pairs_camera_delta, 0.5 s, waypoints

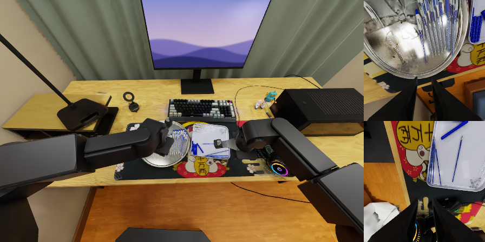R 218 136 527, 0 59 81, 4 -81 59, 29. L -86 127 539, 0 59 81, 93 29 -22, 29. Base. Camera 594, 0 -58 -81

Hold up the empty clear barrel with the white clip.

R: position x=+0 y=+0 z=+0 rotation rx=-0.8 ry=-0.2 rz=-0.2 grip=+1 | L: position x=+0 y=+0 z=+0 rotation rx=+0.1 ry=+0.1 rz=-0.1 grip=+2 | base forward=+21 left=+14 turn_left=+0.0
